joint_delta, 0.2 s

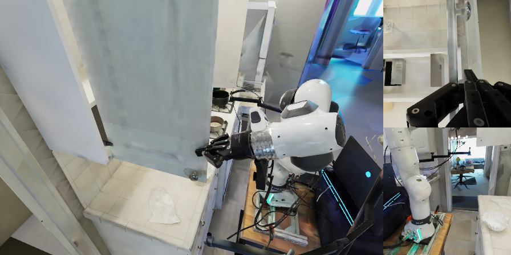R joints 48 -7 26 -88 -56 96 78, 342 470 619, 87 -6 -49, 7 100 1, 0. Camera 230 888 1041, 25 -75 -61, -95 -31 0

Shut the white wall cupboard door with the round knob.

R485368395375598581414500
